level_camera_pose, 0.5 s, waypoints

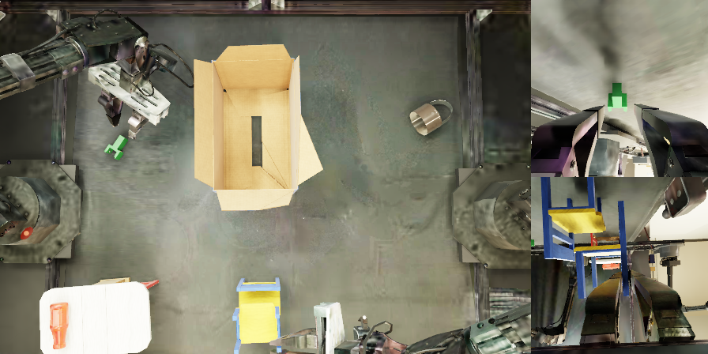R 10 709 -209, -85 53 -4, 5 0 -100, 6. L -289 798 181, -31 83 -46, 83 1 -55, 31. Camera 848, -1 99 10, 100 1 0
R502677198415553496505500400006 L428699295469583454583501445031

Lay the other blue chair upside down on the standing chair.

R502681199415553497503499400000 L428699295469583454583501445032
